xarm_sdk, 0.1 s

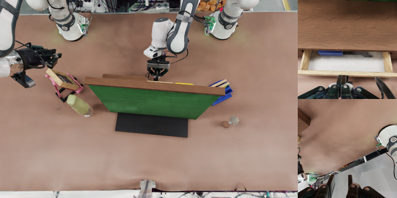R 426 -383 395, -64 35 -68, -57 -81 13, 26. L 388 63 56, 50 -5 -87, -8 -100 1, 0. Camera 870 30 1042, -34 -1 -94, 0 100 -2
right.set_servo_cartesian([426.3, -383.1, 395.0, 169.1, 46.1, -43.2])
right.set_gripper_position(256)
left.set_servo_cartesian([387.6, 62.6, 56.1, 179.5, -29.8, -4.4])
left.set_gripper_position(0)

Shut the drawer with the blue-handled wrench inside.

right.set_servo_cartesian([426.3, -383.1, 395.2, 169.1, 46.1, -43.2])
left.set_servo_cartesian([392.6, 55.2, 38.0, 180.2, -30.2, -5.5])
